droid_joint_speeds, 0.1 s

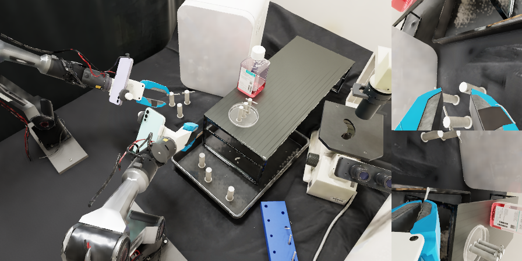R joints 33 54 -23 -45 12 105, 313 -132 136, 79 29 -54, 56 3 83, 2. L joints -20 70 -24 49 -15 147, 352 55 122, 69 -51 -51, -68 -26 -68, 30. Camera -108 -562 904, 44 44 -79, 71 -71 0

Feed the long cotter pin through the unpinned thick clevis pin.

[-0.25, 0.23, 0.13, -0.14, -0.92, 0.23, 1.00, 0.70, 0.13, 0.12, 0.80, -0.92, 0.13, 0.78]
